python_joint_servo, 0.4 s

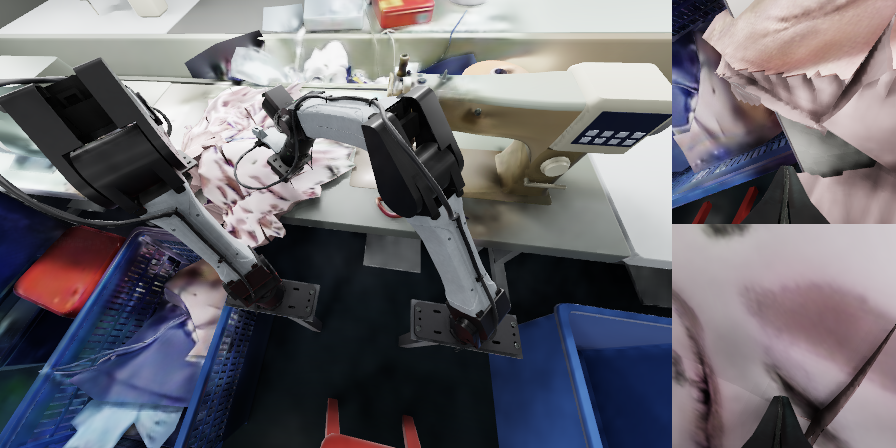R joints 52 133 112 -43 -19 -9, 298 254 63, 0 51 -86, 90 -37 -22, 0. L joints 48 104 76 -53 -11 -17, 219 506 74, -4 24 -97, 91 -39 -14, 0. Camera -87 2 556, 46 15 -87, 17 -98 -7
right.servo_j([0.904, 2.326, 1.946, -0.758, -0.325, -0.152])
right.gripper.move(0.000)
left.servo_j([0.845, 1.815, 1.323, -0.920, -0.200, -0.293])
left.gripper.move(0.000)

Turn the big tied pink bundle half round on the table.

right.servo_j([0.848, 2.427, 1.978, -0.653, -0.237, -0.153])
left.servo_j([0.682, 1.622, 1.043, -0.971, 0.029, -0.321])
